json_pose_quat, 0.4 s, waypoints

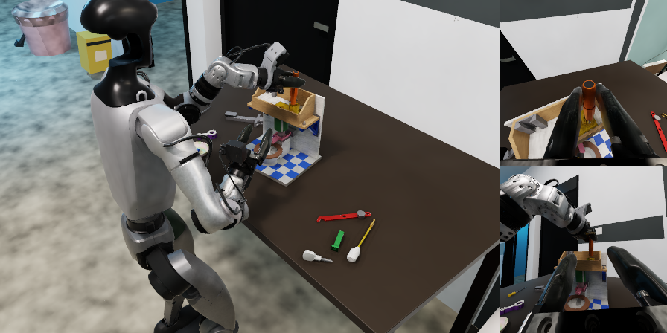R 262 -95 199, 76 37 53, 35 -93 14, 47. L 430 -35 265, 95 -18 -27, -19 -98 -2, 16. Camera -293 -829 783, 47 65 -60, 81 -58 0
{"right": {"position": [0.262, -0.095, 0.199], "rotation": [0.126, -0.461, -0.146, -0.866], "gripper": 0.047}, "left": {"position": [0.430, -0.035, 0.265], "rotation": [0.047, 0.794, -0.083, 0.601], "gripper": 0.016}}

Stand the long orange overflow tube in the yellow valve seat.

{"right": {"position": [0.262, -0.094, 0.199], "rotation": [0.126, -0.460, -0.143, -0.867]}, "left": {"position": [0.437, -0.033, 0.261], "rotation": [0.065, 0.791, -0.086, 0.603], "gripper": 0.000}}
